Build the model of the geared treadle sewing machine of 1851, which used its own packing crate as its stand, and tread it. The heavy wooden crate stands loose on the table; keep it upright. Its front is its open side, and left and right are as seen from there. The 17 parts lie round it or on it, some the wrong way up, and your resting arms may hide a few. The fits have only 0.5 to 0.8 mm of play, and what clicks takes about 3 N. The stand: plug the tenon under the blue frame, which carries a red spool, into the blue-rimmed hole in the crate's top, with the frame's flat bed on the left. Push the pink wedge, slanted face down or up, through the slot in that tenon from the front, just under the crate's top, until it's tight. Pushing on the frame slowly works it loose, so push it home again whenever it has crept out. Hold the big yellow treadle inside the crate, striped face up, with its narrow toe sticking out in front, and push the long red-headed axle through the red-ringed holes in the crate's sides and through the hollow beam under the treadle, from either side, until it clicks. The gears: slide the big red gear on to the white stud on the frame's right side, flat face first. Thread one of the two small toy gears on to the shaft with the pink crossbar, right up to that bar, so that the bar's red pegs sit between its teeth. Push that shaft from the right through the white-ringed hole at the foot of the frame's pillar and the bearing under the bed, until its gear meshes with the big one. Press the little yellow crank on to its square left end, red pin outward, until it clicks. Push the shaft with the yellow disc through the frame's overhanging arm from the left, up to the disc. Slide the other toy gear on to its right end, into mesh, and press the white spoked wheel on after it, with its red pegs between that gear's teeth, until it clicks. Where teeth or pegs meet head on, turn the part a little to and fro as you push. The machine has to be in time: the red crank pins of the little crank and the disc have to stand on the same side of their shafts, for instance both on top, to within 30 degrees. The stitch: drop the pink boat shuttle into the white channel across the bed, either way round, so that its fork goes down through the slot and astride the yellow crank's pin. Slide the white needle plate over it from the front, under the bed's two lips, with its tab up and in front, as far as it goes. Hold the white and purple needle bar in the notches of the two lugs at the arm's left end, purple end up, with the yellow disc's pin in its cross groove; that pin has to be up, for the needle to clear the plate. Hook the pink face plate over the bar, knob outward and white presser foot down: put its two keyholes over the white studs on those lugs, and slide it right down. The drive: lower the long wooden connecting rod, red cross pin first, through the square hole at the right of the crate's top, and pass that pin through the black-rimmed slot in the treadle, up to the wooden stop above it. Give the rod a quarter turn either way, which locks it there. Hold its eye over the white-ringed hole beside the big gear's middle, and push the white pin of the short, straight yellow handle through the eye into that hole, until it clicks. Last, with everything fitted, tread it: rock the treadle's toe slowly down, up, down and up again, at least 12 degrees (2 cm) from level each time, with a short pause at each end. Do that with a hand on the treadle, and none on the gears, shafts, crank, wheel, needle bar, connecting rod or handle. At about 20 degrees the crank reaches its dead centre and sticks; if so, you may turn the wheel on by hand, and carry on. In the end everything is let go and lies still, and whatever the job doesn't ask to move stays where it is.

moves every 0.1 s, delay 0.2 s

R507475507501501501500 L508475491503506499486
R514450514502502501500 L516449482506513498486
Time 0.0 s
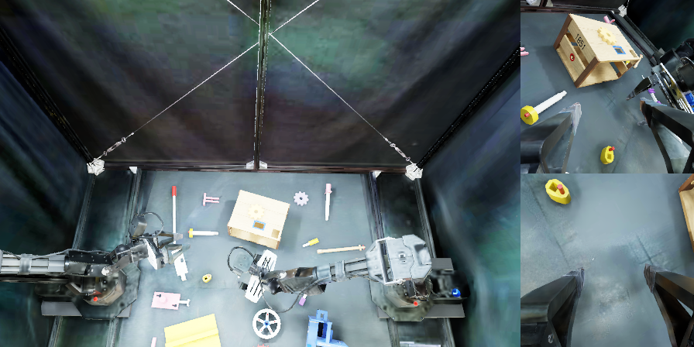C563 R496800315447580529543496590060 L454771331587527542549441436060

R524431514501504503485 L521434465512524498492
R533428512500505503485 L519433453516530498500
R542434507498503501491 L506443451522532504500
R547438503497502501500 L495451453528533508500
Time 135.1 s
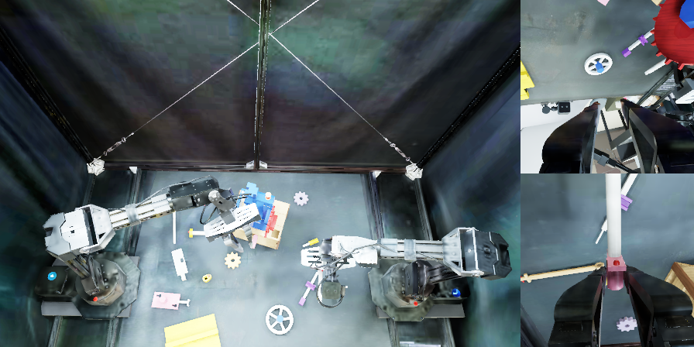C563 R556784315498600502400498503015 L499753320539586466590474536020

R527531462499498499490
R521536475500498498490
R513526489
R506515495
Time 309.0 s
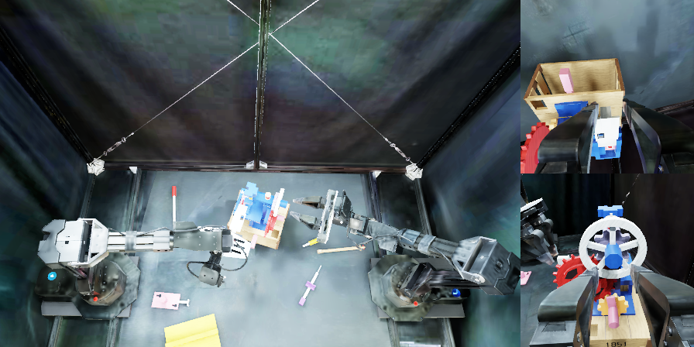C563 R530746350404500528528500596031 L484767329503596529405494531024

L475521512536516524489
L481512516538518522500
L491502514539520519500
L498496511539522518500
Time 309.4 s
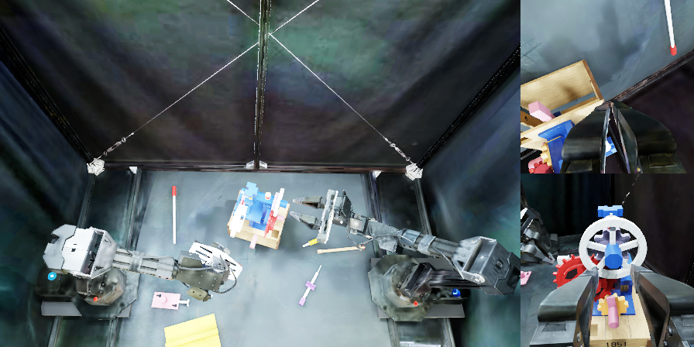C563 R530746350404500528528500596031 L476773329489578561416460536000

L506490504539524515500
L512486499539525514500
L517485491537526511500
L520485486534526509500
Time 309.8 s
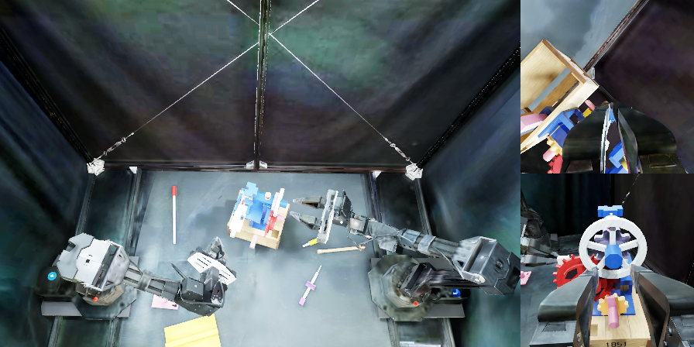C563 R530746350404500528528500596031 L476771333497541591435430529000

L521487490527523507500
L522490495521519506500
L513495499513511504500
L504500499507505503500
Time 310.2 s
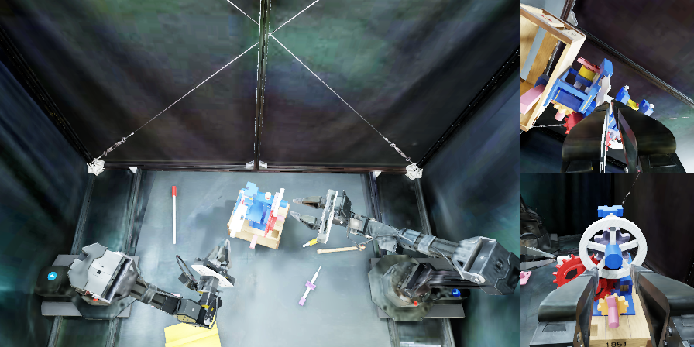C563 R530746350404500528528500596031 L485765331522507597448416518000

L498502500504502503500
L496503500503501503500
L496502500502501503500
L496502499502501503500
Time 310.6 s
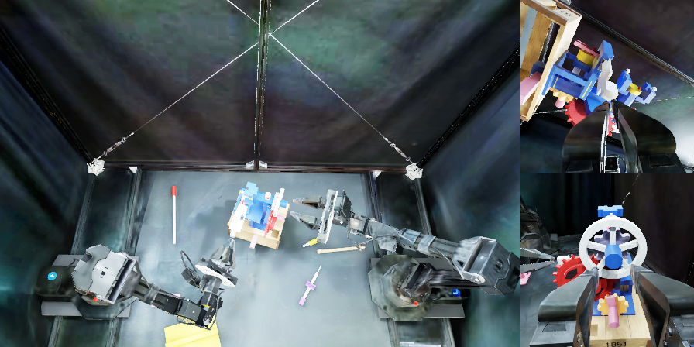C563 R530746350404500528528500596031 L488764330528501596450415515000

L497501499
L498501499
hold
hold
